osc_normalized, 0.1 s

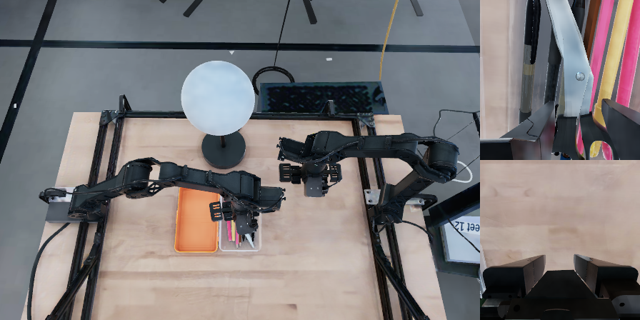R 89 -208 81, 0 0 -100, 1 -100 0, 35. L -4 -8 35, 1 0 -100, -17 99 0, 34. Camera -295 6 1051, 42 -1 -91, 1 -100 1

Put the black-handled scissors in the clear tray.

[0.000, 0.000, 0.000, 0.000, 0.000, 0.000, 0.09, 0.004, 0.068, 0.072, 0.000, 0.000, 0.000, 0.13]
